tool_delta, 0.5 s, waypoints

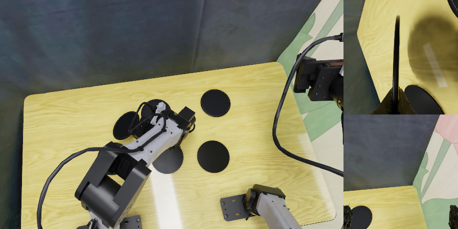R 296 385 251, 7 48 87, 99 -12 -2, 93. L -133 747 215, -75 58 32, 51 82 -28, 4. Camera 824, 0 94 34, 100 0 0

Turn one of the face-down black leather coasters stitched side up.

R500500500500500500501 L519446557490505499496
